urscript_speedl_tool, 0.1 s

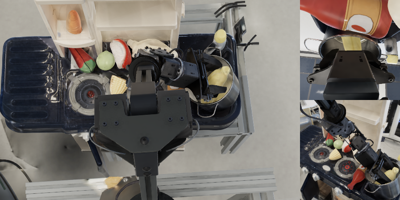R 120 790 286, 80 60 5, -13 9 99, 41. Camera 842, 0 95 30, 100 0 0

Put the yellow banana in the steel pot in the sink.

speedl(in_tool([-0.039, -0.046, -0.108, -0.01, -0.01, -0.06]), a=5)
rq_move(54)
